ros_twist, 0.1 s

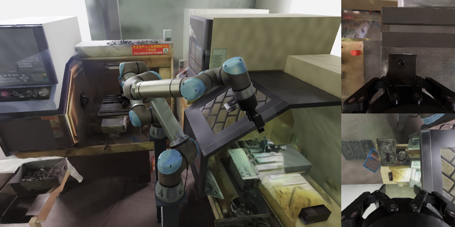R 371 -345 751, 47 0 -88, 3 100 1, 88. L -294 993 260, 0 -1 -100, -100 -1 0, 65. Camera -108 -1063 1223, 13 88 -47, 99 -14 0

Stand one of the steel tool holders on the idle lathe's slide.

right_twist: {linear: {x: 0.000, y: 0.000, z: 0.000}, angular: {x: 0.00, y: 0.00, z: 0.00}}
right_gripper: {position: 0.088}
left_twist: {linear: {x: 0.003, y: -0.002, z: -0.014}, angular: {x: 0.00, y: 0.00, z: 0.00}}
left_gripper: {position: 0.025}
